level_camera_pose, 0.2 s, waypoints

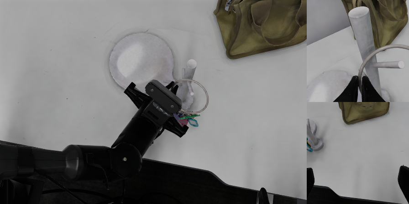R 253 707 28, -1 52 86, 100 8 -4, 99. L 38 745 250, 45 46 77, 78 22 -59, 4. Camera 938, 0 96 28, 100 0 0
R563677257499552586600508496099 L509686313545546577578522441004

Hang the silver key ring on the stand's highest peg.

L508689313543547577578524442000
